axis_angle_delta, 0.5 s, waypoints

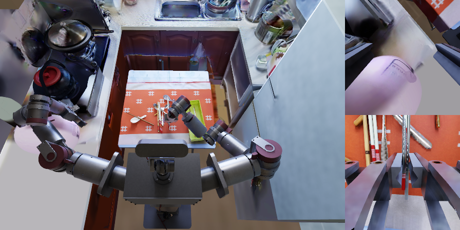R 399 -12 54, 34 7 -94, 8 -100 -5, 9. L 299 484 275, 27 2 -96, -66 -72 -20, 82. Camera -200 -30 1222, 49 0 -87, 1 -100 1

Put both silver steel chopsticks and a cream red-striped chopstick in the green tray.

right position: 0.2 -0.1 2.6; rotation: 0.99 0.14 -0.01 3.0; gripper: 0.0
